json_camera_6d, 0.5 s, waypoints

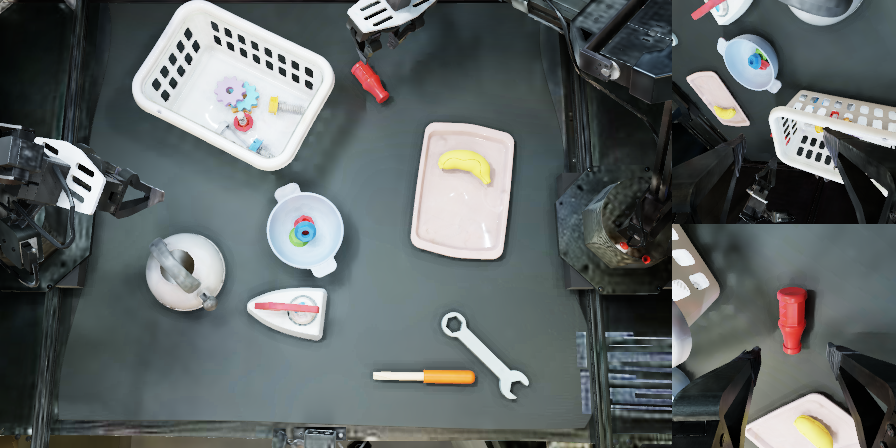R 68 -276 987, -22 35 91, 79 -49 38, 51. L -243 -46 774, 52 18 84, -75 -37 54, 60. Camera 998, -1 -21 -98
{"right": {"position": [0.068, -0.276, 0.987], "rotation": [-0.574, -0.801, 0.171, 0.789, -0.485, 0.376], "gripper": 0.051}, "left": {"position": [-0.243, -0.046, 0.774], "rotation": [-0.408, 0.911, 0.062, -0.751, -0.374, 0.543], "gripper": 0.060}}

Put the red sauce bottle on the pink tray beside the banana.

{"right": {"position": [0.056, -0.249, 1.050], "rotation": [-0.558, -0.810, 0.181, 0.799, -0.465, 0.381], "gripper": 0.052}, "left": {"position": [-0.243, -0.046, 0.774], "rotation": [-0.409, 0.911, 0.062, -0.752, -0.374, 0.543], "gripper": 0.060}}
